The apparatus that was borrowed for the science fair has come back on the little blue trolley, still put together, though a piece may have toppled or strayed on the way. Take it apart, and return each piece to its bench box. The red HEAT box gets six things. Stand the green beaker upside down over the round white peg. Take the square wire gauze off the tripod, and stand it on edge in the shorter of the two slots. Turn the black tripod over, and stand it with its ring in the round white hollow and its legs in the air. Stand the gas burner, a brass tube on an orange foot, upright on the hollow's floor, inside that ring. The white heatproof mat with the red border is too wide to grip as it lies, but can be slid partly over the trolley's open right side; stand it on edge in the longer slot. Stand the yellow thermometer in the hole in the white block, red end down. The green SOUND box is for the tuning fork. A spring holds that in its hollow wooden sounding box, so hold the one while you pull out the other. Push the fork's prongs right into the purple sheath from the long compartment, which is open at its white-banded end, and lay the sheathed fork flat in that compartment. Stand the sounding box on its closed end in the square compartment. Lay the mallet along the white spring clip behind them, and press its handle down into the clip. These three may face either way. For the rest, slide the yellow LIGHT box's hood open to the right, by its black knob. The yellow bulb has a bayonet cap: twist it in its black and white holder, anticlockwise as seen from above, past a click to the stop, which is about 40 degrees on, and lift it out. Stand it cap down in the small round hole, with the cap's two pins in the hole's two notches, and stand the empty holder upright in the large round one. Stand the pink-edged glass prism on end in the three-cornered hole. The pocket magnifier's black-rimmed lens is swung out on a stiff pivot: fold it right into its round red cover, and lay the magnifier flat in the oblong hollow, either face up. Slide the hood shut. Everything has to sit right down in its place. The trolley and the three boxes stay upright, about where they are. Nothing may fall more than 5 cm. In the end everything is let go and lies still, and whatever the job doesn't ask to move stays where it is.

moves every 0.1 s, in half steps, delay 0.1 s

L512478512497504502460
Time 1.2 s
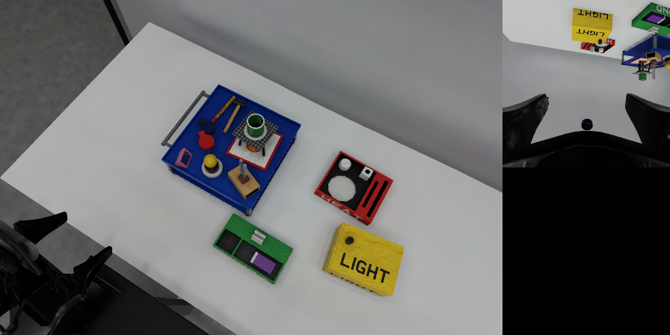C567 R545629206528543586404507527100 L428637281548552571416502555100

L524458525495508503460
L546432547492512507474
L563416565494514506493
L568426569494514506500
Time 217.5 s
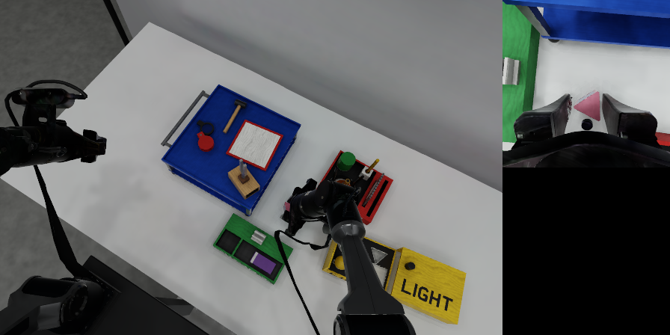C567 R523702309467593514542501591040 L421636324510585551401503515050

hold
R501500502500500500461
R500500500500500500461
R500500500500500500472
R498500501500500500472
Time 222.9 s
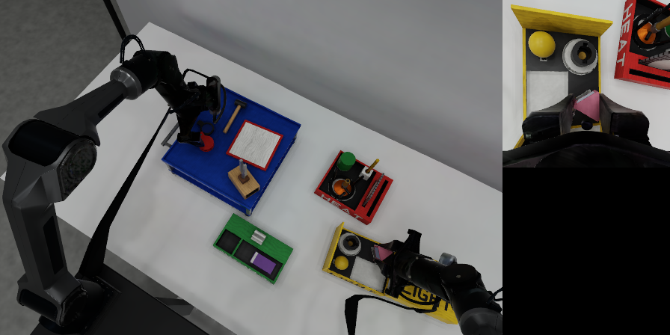C567 R576693281477590537539474588029 L468677357526597501505498600097

L509496488
L509496488
L507496489
L505498493
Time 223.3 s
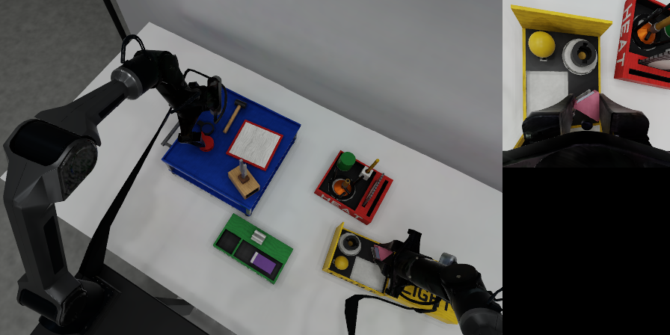C567 R576692281477590537539474588029 L469677356527596500506499600097

L502498496
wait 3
R501504502
R501508502
R501510502
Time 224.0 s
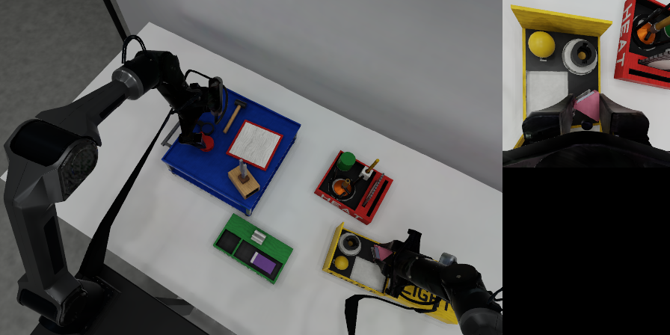C567 R576692281477590537539474588029 L469677355527596499506499600097

R500514500
R499518498
R498522497
R497524495
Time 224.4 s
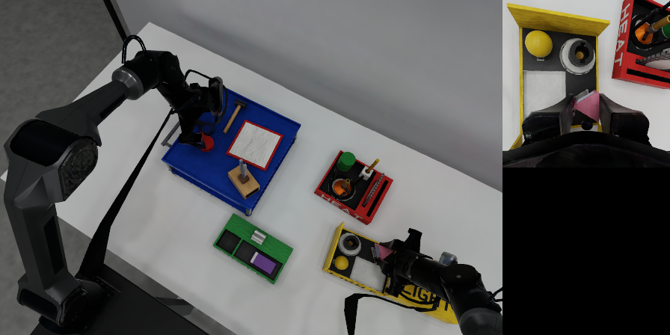C567 R576693282478590538539472588029 L469677355527596499506499600097

R497524495
R498522497
R498522497
R495520491
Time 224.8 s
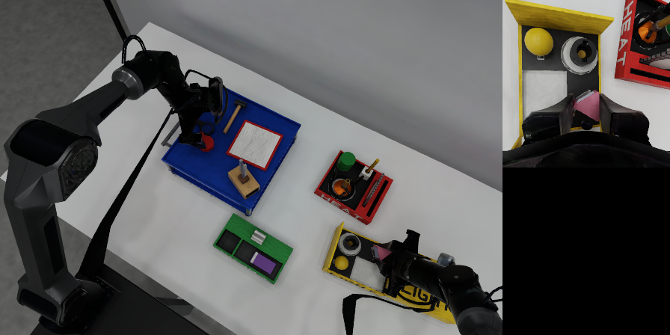C567 R576695281478590538539472588029 L469677355527596499506499600097

R492516486498498504490
R490514483
R492510482
R491508484
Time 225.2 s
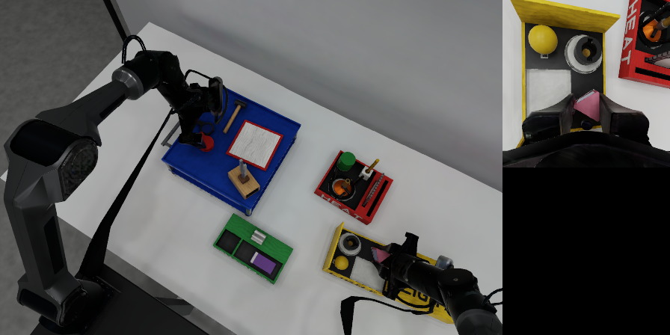C567 R576696280477590538539473588029 L469677355527596499506499600097

R492506491
R493504495
R491504496
R493504495
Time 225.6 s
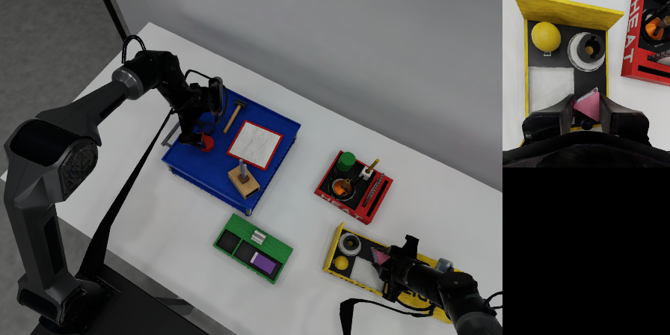C567 R576696279478590538539472588029 L469676355527596499506499600097

R493504495
R491504496
R493504495
R494504497
R494504497
R494504497
R495502496
R495502496
R496502498
R496502498
R496502498
R496502498
R498502497
R498502497
R496502498
R496502498
R496502498
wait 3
R500502500497500502490
R502500503493500504490
R502500503490500506490
R502502503489498504490
R502502503489498504490
